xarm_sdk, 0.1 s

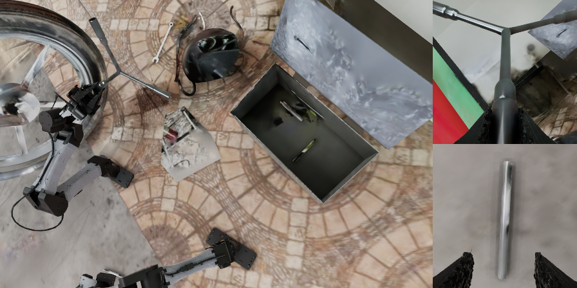R -373 46 36, -9 27 -96, 95 32 0, 49. L 293 259 404, 76 -57 31, -24 -69 -69, 22. Camera 280 -428 1215, 4 30 -95, 49 -84 -24
right.set_servo_cartesian([-372.7, 45.8, 36.3, -179.7, -16.5, 108.4])
right.set_gripper_position(443)
left.set_servo_cartesian([293.3, 258.9, 404.4, -65.9, -41.4, -143.4])
left.set_gripper_position(197)

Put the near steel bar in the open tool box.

right.set_servo_cartesian([-367.0, 44.6, 24.5, -182.2, -14.6, 109.1])
left.set_servo_cartesian([304.0, 222.2, 326.9, -79.5, -51.8, -142.0])
left.set_gripper_position(2)
